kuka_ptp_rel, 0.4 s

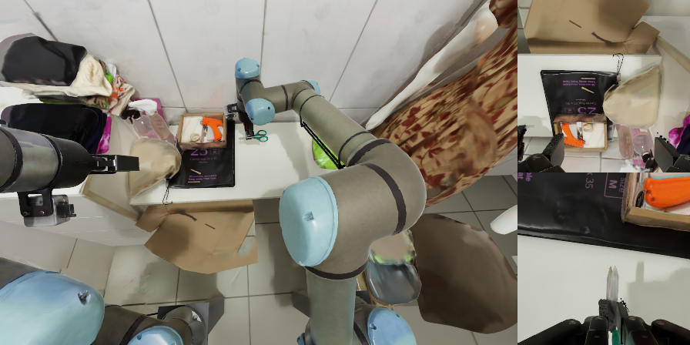R joints 104 -51 70 -109 -90 97, 681 34 110, 0 1 -100, 99 12 0, 11. L joints 72 -126 113 -103 -82 -15, 374 329 411, 46 0 -89, 0 100 0, 87. Camera 144 48 798, 46 -6 -89, -6 -100 3

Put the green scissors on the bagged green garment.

R: PTP_REL {A1 -13.96, A2 -4.93, A3 8.49, A4 -3.59, A5 -0.04, A6 -10.11}
R: GRIP(0.0)
L: GRIP(87.6)
